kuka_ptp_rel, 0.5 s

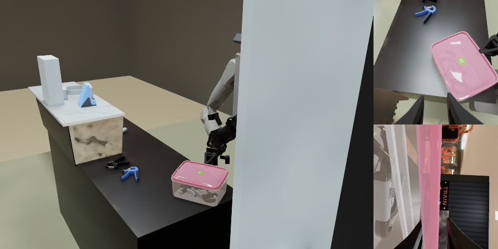R joints -7 -36 61 113 65 -30 0, 433 64 131, 84 53 -12, 10 6 99, 26. L joints 79 75 -83 -96 51 17 63, 581 299 376, 13 -75 -64, -99 -17 0, 26. Torso joints -128. Base. Head 0 55. Camera 1363 1347 937, -50 -80 -34, -85 53 0

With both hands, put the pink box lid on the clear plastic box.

R: PTP_REL {A1 1.91, A2 -2.19, A3 0.09, A4 2.25, A5 0.12, A6 -0.70, A7 -0.68}
R: GRIP(25.5)
L: GRIP(26.1)
